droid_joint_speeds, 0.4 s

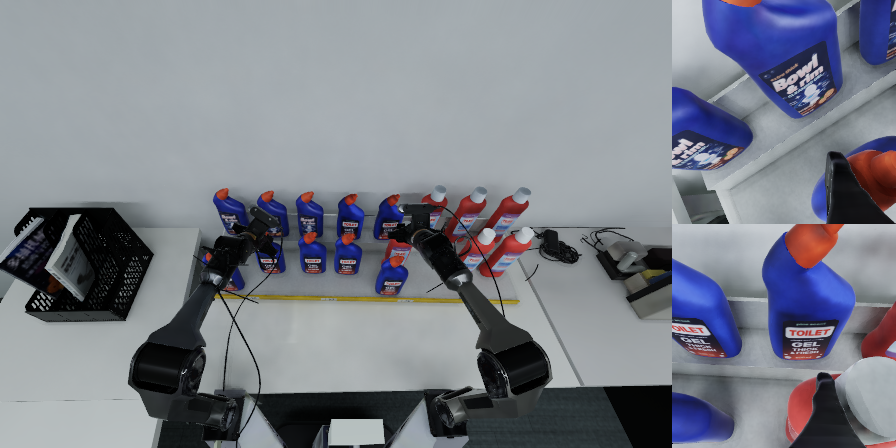R joints 17 88 -75 -21 35 26, 440 -213 272, 75 1 -66, 2 -100 1, 39. L joints -10 90 -73 0 32 27, 436 219 239, 71 -9 -70, -45 -82 -35, 30. Camera -71 30 947, 62 -4 -79, -2 -100 3

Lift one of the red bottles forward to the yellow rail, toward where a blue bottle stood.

[-0.70, -0.37, 0.40, 0.95, -0.10, -1.25, 1.00, -0.13, -0.34, 0.37, 0.18, 0.00, -0.21, 1.00]
